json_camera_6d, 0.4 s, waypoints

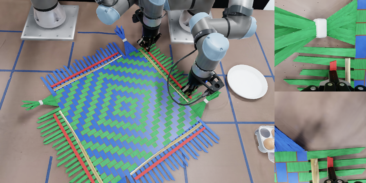R 51 -207 1027, -6 50 86, 82 -48 33, 0. L 225 7 916, -6 49 87, -81 48 -33, 1. Camera 802, 6 -50 -87
{"right": {"position": [0.051, -0.207, 1.027], "rotation": [-0.577, -0.723, 0.381, 0.815, -0.478, 0.328], "gripper": 0.000}, "left": {"position": [0.225, 0.007, 0.916], "rotation": [0.577, 0.726, -0.374, -0.814, 0.478, -0.330], "gripper": 0.001}}

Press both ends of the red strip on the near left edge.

{"right": {"position": [0.056, -0.214, 1.008], "rotation": [-0.577, -0.712, 0.399, 0.816, -0.484, 0.316], "gripper": 0.040}, "left": {"position": [0.227, 0.004, 0.895], "rotation": [0.580, 0.705, -0.408, -0.813, 0.470, -0.343], "gripper": 0.040}}
